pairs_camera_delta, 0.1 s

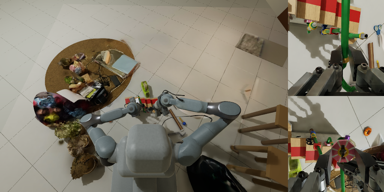R 42 135 1062, -43 35 83, -82 24 -52, 35. L -14 101 1140, 23 3 97, 89 -41 -20, 10. Camera 1453, 2 -41 -91

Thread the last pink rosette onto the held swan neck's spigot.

R: position x=-1 y=+3 z=+6 rotation rx=+0.0 ry=+0.2 rz=+0.0 grip=-35 | L: position x=+1 y=-1 z=-1 rotation rx=+0.2 ry=+0.3 rz=+0.0 grip=-10
